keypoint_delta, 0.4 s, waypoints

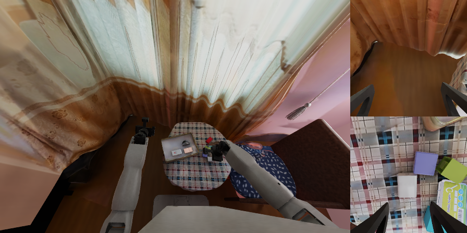R 298 867 264, -10 99 2, 12 0 99, 55. L -218 731 442, -6 63 77, 99 14 -4, 89. Base. Camera 953, 0 80 60, 100 0 0

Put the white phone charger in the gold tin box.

R500567490500498490500502499 L500500500 B500500500
